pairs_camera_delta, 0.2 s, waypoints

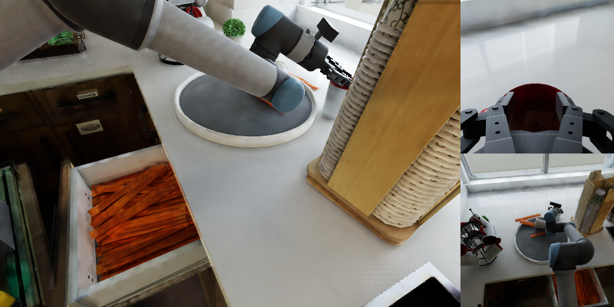R 332 -209 646, 87 41 28, -9 69 -72, 44. Camera 405, 2 -72 -69

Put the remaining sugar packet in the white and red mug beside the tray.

position x=-2 y=+0 z=+0 rotation rx=-0.1 ry=-0.1 rz=-0.1 grip=+1
